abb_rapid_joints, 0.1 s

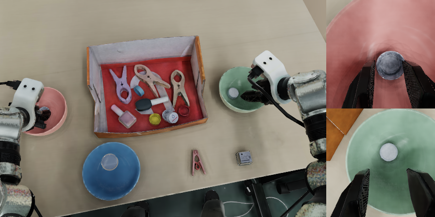R joints -62 -61 39 36 34 46 56, 372 -247 77, 42 38 -82, 56 -82 -10, 40. L joints -67 52 -47 56 -33 40 -38, 400 288 25, 51 -9 -86, -37 -92 -12, 30. Camera 90 3 665, 41 -4 -91, -11 -99 0
T_ROB_R: MoveAbsJ [-62.0,-60.8,38.9,36.4,34.4,46.3,55.8], vmax, fine, tool0;
T_ROB_R: g_MoveTo 40.1;
T_ROB_L: MoveAbsJ [-66.7,52.3,-47.5,56.0,-32.9,40.0,-37.6], vmax, fine, tool0;
T_ROB_L: g_MoveTo 29.8;

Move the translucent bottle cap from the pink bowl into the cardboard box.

T_ROB_R: MoveAbsJ [-62.8,-60.8,39.4,37.9,33.7,46.3,56.1], vmax, fine, tool0;
T_ROB_R: g_MoveTo 40.7;
T_ROB_L: g_MoveTo 0.0;
